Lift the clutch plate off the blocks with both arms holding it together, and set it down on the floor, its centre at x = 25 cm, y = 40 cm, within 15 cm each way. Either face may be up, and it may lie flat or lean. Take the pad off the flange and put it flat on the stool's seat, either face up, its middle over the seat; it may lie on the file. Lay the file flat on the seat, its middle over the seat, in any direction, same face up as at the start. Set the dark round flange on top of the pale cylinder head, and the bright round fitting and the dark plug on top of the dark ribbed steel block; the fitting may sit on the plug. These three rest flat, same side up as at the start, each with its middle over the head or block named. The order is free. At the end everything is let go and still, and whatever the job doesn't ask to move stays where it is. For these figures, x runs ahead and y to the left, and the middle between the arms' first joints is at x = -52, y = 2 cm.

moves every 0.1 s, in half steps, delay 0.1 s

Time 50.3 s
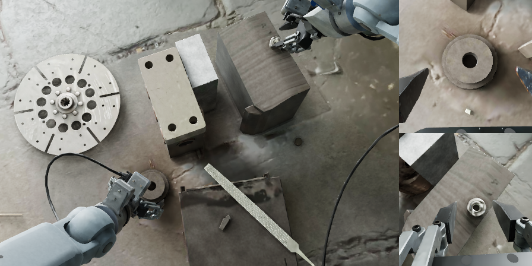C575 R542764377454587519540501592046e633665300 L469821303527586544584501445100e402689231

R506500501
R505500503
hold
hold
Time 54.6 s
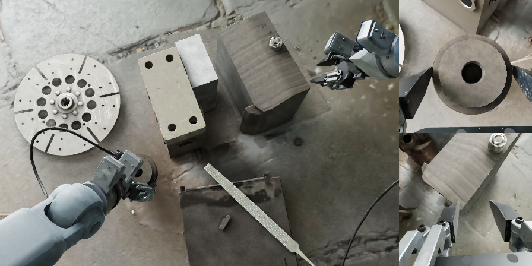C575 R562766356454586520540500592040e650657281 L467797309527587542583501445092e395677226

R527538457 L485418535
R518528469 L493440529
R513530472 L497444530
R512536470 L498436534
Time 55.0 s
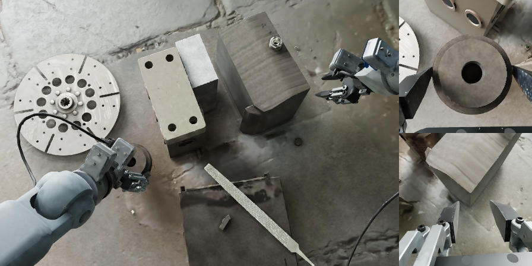C575 R565772350454586520540500592040e651657279 L464786312527587542583501445092e393672225

R517546463 L494422550
R513532472 L496442540
R510532476 L506452543
R508540477 L515450549
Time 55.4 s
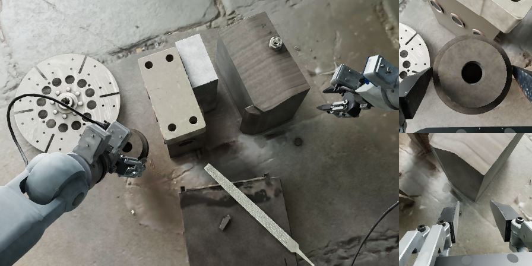C575 R568780345454586520540500592040e651658278 L464775320527587542584501445092e392667228

R510552467 L521438567e506470549
R506536477 L512454552e504464542
R503538480 L517470549
R500546482 L530478555
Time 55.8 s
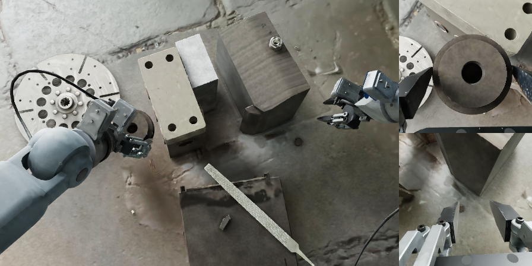C575 R569788341454586520540500592040e651660279 L468768329527587542583500445092e395664236

R501556471 L545472567
R505538481 L528474554e518476554
R499540485e494526501 L529486548e523472557
R495550486e489534503 L537496552
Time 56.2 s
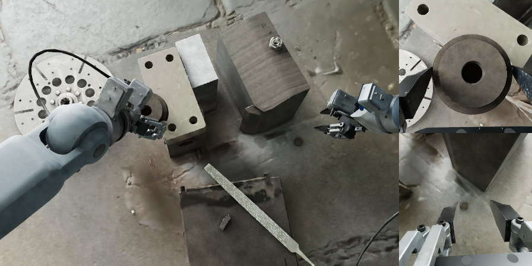C575 R569795338454587520539500592040e649664281 L475766337527587542584501445092e399664246

R492558482 L552498558
R493564486 L543504552
R493572488 L535514544e536490554
R497556487 L523512530e530478546
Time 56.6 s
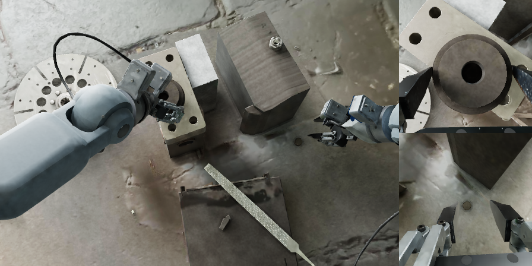C575 R567808336454586520539500592040e645671284 L485769345528586542583500445092e405664256

R496556491 L507510522
R493564496 L496514516
R489562493 L500518510
R497552497e480542499 L502518507e514490518
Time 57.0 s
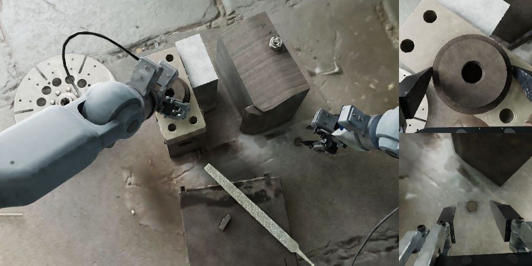C575 R564820335454587520539500592040e640679286 L486774347527586543583501445092e409663261

R500528500e491526494 L502508509502498499514e511484515
R500510498 L498496508502500500510
L499494506500500500508
L499498504
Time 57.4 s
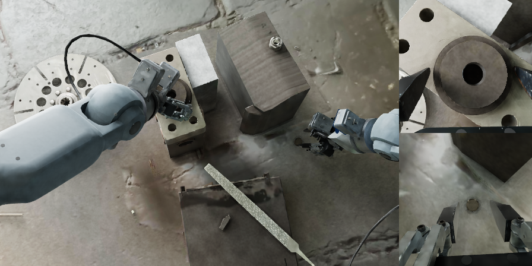C575 R565822335454587520540500592040e639683286 L486774348528586543584501445100e410662263

L498498501
hold
hold
L496486499
L495472497
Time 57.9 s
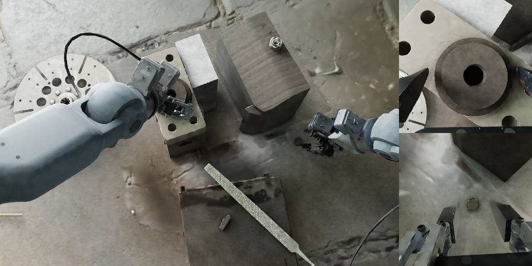C575 R565822335454587520540500592040e639683286 L486772348527586543584501445100e409660262

L495458495
L497458495
L499464498e496460501
L499470498e501458506
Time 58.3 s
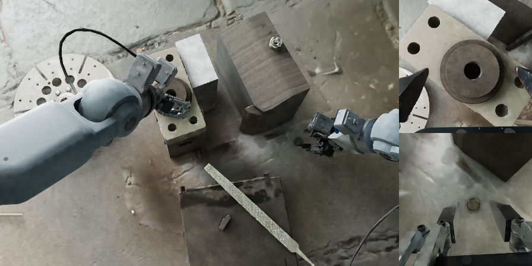C575 R565822334454587520540500592040e639683286 L485766347528586543584500446100e408656261

L498476500
L500482498
L499486498
L496486499e503470505
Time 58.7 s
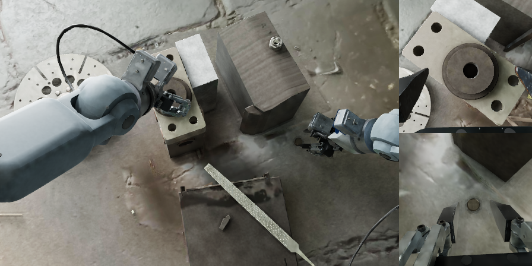C575 R565822334454587519540500592040e639683286 L485762347528586543583501445100e408651262

L496486499e506466508
L498486500
L501490496
L502494499
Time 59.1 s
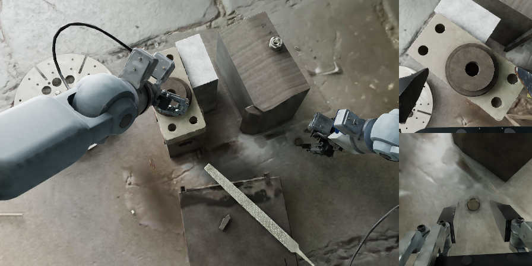C575 R565822334454587519540500592040e639683286 L485759346528586543584501445100e408646262

Le503490503
Le503490503
hold
hold
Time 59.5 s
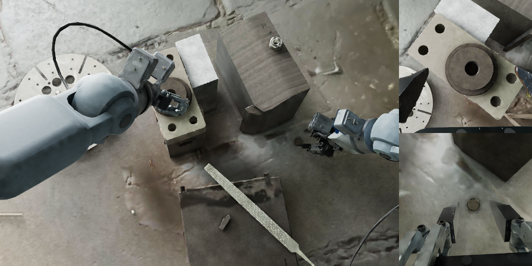C575 R565822334454587519540500592040e638683286 L485759346527586543584501445100e408646262

hold
R500512500
R500526500
R502518499
R504516501
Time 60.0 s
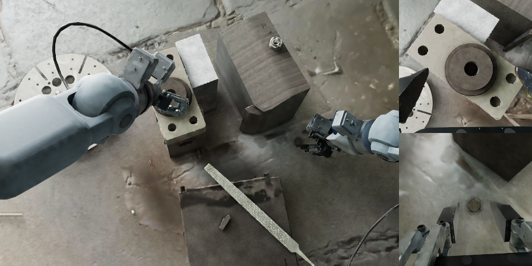C575 R564825334454587519539500592040e637685286 L485759346527586543584501445100e408646262

R501520502
R498522500
R500516498
R502512499
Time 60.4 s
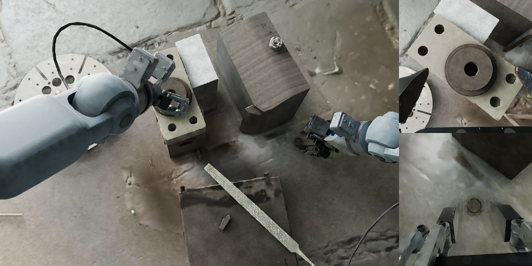C575 R564829335454587520539500592040e635688287 L485759346527586543584501445100e408645262

R500512498
R498514500
R498514500
R500510498
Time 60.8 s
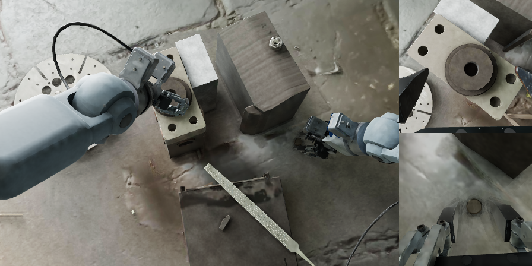C575 R563831335454587520539500592040e634689287 L485759346527586543584501445100e408645262

R502506499500500502460
R502504499500500502460
R504502499500502500472
R502502499500502500481
